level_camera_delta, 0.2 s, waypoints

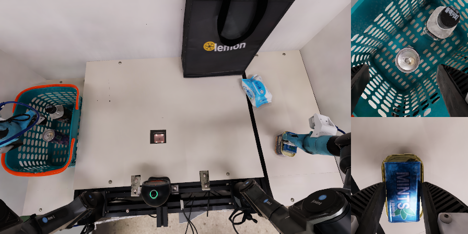R 456 636 88, 6 98 19, 95 0 -30, 42. L -544 604 122, -22 96 17, 65 1 76, 85. Camera 852, 0 96 29, 100 0 0

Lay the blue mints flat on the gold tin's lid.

R500505498499501500458 L500500500500500500501
